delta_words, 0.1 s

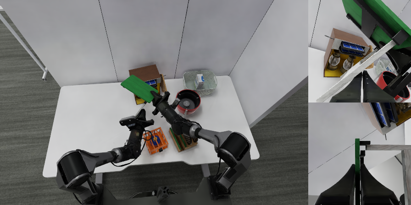R -2 764 502, -56 3 83, -44 84 -33, 6. L -52 807 424, 19 16 97, 89 -45 -10, 0. Camera 1035, 0 86 51, 100 0 0

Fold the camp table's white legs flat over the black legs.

R right 1 up 1 away 1 tipaway 0 close 6 L left 33 up 16 away 22 tipnear 1 open 1
